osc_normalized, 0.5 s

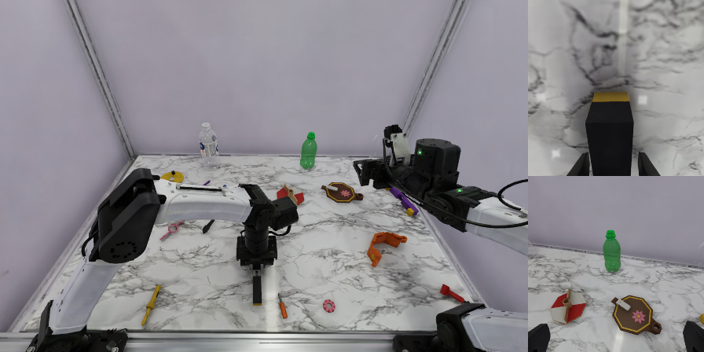R 366 -293 260, 92 24 -30, 25 -97 -3, 94. L 204 13 24, 0 0 -100, 4 -100 0, 39. Camera -174 1 659, 77 -1 -64, 0 -100 1

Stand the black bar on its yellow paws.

[0.000, 0.000, 0.000, 0.000, 0.000, 0.000, -1.00, 0.016, 0.009, 0.000, 0.002, 0.001, 0.012, 0.25]
